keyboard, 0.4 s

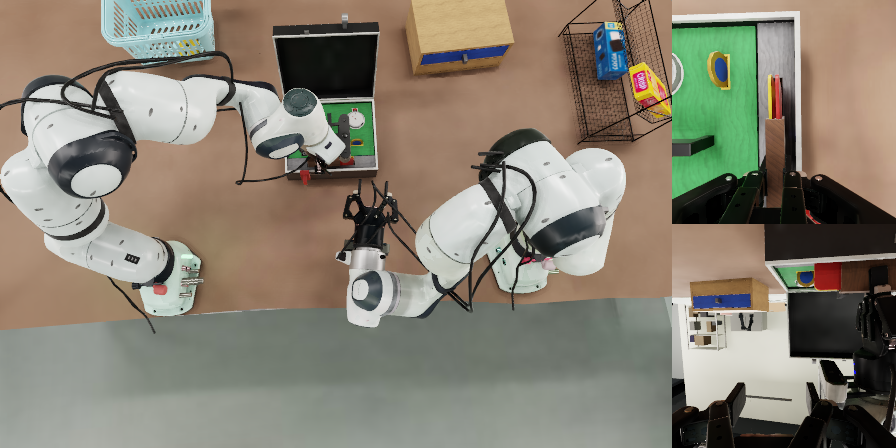R 86 986 303, 9 0 100, -100 0 9, 63. L -49 1120 417, 10 99 0, 3 0 -100, 17. Camera 1217, -1 98 20, 100 1 0

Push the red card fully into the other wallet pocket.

R> x1 L> x13
